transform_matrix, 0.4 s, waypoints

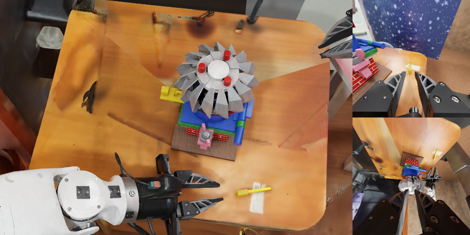R 491 -225 262, -7 76 -64, -100 -9 1, 16. L 312 -52 56, 12 -91 -41, -99 -14 0, 22. Camera 95 19 924, 39 -1 -92, -2 -100 0
right matrix: 0.047 -0.996 -0.074 0.491 -0.639 -0.087 0.764 -0.225 -0.768 0.012 -0.641 0.262; gripper: 0.016
left matrix: 0.058 -0.991 0.123 0.312 -0.401 -0.136 -0.906 -0.052 0.914 0.004 -0.405 0.056; gripper: 0.022

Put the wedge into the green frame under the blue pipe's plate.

right matrix: 0.046 -0.996 -0.075 0.490 -0.639 -0.087 0.764 -0.225 -0.767 0.012 -0.641 0.262
left matrix: 0.075 -0.987 0.145 0.316 -0.352 -0.162 -0.922 -0.072 0.933 0.018 -0.359 0.025; gripper: 0.023
